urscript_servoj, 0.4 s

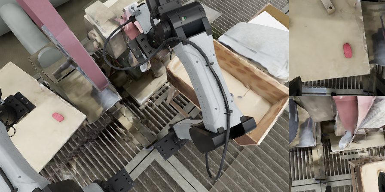R joints -12 76 99 -83 -6 -12, 278 -221 332, 51 -1 -86, 3 -100 3, 98. L joints 10 93 95 -69 1 -3, 366 237 244, 39 5 -92, 20 -98 3, 82. Camera -5 -4 821, 29 -20 -94, -60 -80 -1
servoj([-0.2115, 1.3258, 1.7299, -1.4447, -0.0984, -0.2159]) # right
rq_move(0) # right
servoj([0.1663, 1.6223, 1.6590, -1.2063, 0.0173, -0.0439]) # left
rq_move(41) # left

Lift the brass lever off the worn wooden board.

servoj([0.1414, 2.0608, 1.9717, -1.1370, -0.1212, -0.3610]) # left
rq_move(82) # left
